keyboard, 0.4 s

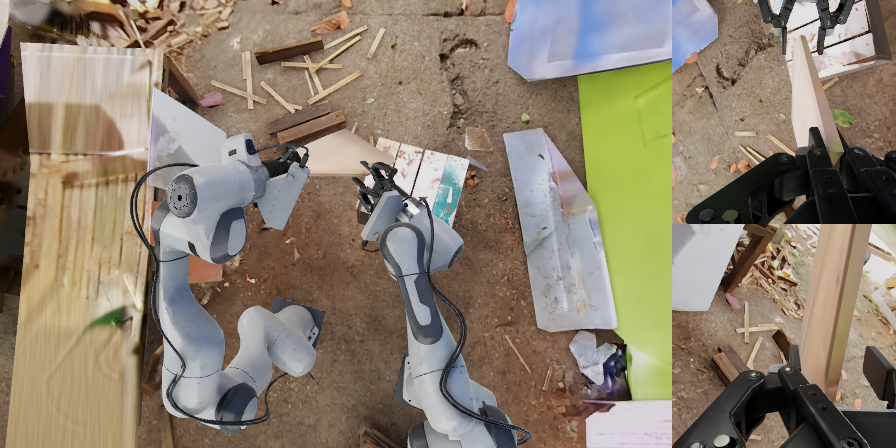R 2 1096 244, -64 38 67, 42 -56 71, 50. L -133 927 213, 44 84 31, -45 51 -73, 9. Camera 1794, -6 99 9, 100 6 0

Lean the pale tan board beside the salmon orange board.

R> d25 r14 s26 x1 L> a1 w1 x9
